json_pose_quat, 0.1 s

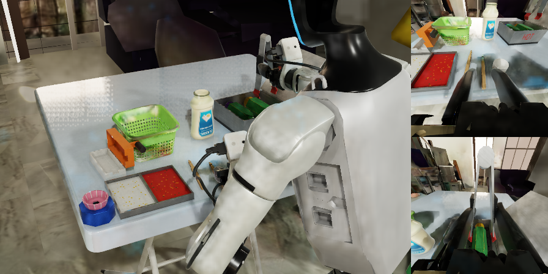R 364 -350 149, 93 -35 -8, -35 -94 0, 42. L 238 -34 49, 80 -47 -37, -50 -86 1, 24. Camera -261 594 571, 58 -66 -48, -75 -66 0
{"right": {"position": [0.364, -0.350, 0.149], "rotation": [0.123, 0.723, -0.130, 0.667], "gripper": 0.042}, "left": {"position": [0.238, -0.034, 0.049], "rotation": [0.150, 0.801, -0.213, 0.539], "gripper": 0.024}}

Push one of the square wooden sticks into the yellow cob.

{"right": {"position": [0.366, -0.347, 0.152], "rotation": [0.123, 0.721, -0.125, 0.671], "gripper": 0.040}, "left": {"position": [0.238, -0.034, 0.050]}}
